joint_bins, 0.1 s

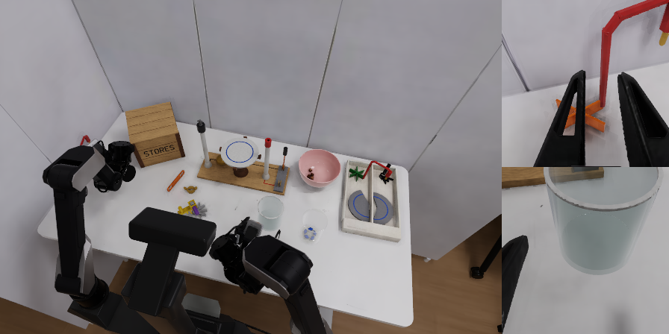R joints 62 115 -25 -47 -68 40, 281 -131 78, 93 -20 -30, -20 -98 0, 97. L joints 4 124 -45 -48 69 -29, 383 512 93, 24 95 -19, 96 -26 -5, 25. Camera -138 -195 965, 57 14 -81, 24 -97 0

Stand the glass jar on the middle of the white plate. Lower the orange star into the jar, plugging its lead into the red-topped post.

128 128 128 128 128 128 255 128 128 128 129 128 127 67
